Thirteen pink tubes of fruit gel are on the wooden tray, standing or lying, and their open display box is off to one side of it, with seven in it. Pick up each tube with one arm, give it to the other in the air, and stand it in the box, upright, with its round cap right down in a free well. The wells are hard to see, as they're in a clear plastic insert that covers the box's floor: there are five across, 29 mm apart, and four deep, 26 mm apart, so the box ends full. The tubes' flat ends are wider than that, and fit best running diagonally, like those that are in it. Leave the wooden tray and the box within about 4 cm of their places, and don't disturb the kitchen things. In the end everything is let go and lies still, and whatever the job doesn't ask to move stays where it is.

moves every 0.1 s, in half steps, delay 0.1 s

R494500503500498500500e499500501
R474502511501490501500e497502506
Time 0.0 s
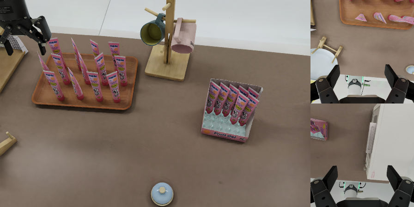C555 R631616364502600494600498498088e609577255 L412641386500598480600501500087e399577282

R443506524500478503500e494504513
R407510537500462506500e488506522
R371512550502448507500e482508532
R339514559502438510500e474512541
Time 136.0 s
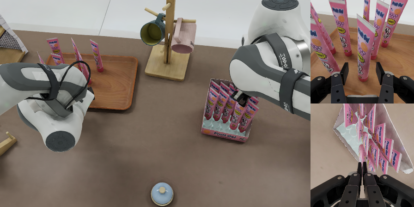C555 R564675369503600499574498567005e597578259 L428698404485549586599500517057e404579284

R499514507 L503524530
R500516506 L503522527
R500518506 L503522524
R500520506 L502522521
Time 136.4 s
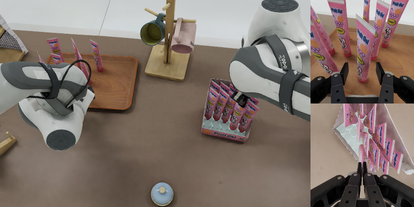C555 R564676369503600499574499567005e597578259 L428698405485549586599500517057e404579285

R500520506 L502522521
R500518506 L502522518
R499516507 L504520514497498500476
R500512508 L504518514497500500476
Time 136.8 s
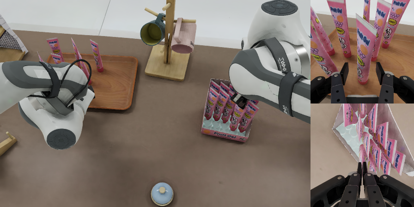C555 R564677369502600500574499567005e597578259 L428699406485549586598500517056e404579286

R500510508 L503514511497500500478
R500510508 L503512508
R500510508 L506506503
R500510508 L506502500
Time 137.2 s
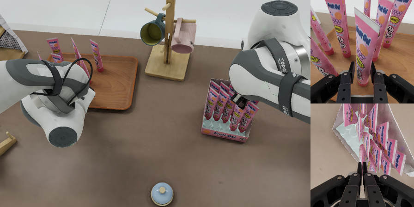C555 R564678369502600500574499567005e596578259 L428701408485550585598500518033e405580289

R500510508 L506496497
R502506507 L501494496
R502502504 L498496496
R502502504 L498496496
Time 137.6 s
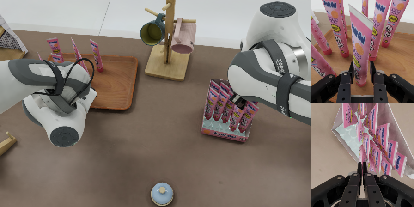C555 R564679369503600500574498567005e596578259 L429702408485550585599500517033e405580290

R502502504 L498496496
R502502504 L498494496500500500466
R502502504 L497494497500500500466
R502502504 L497494497501500501469
R502502504 L497494497501500501475
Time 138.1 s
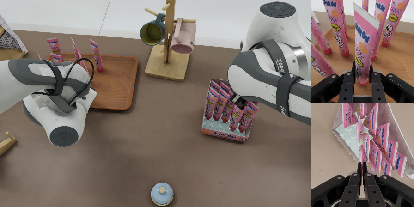C555 R564679369503600500574498567005e596578259 L429702408485550585599500517024e405580290

R502502504 L497494497501500501475
R502502504 L497494497501500501475
R503502503 L497494497
R503502503 L497496497
R503502503 L498498496
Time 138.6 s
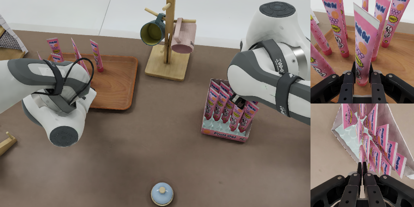C555 R564679370503600500574498567005e596578259 L429701408485550585599500517024e405580289

R503502503 L497500494
R503502503 L498500493
R503502503 L498498493
R504502501 L498498496
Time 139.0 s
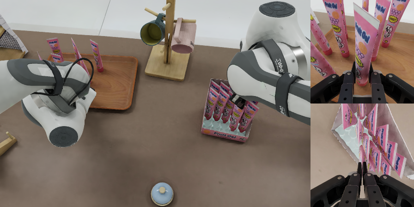C555 R564679370503600500574498567005e596578259 L429701408485550585599500517024e405580289

R503502500 L500498497
R503502500
R503502500
R503502500
R503502500
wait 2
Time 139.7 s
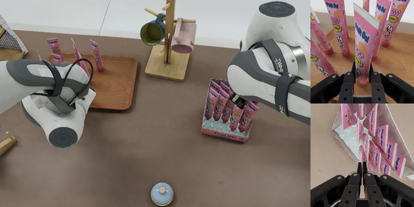C555 R564679370503600500574498567005e595578259 L428701408485550585598500517024e405580289

hold
hold
R503502500500500500514 L501492499
R503502500500500500507 L501484499
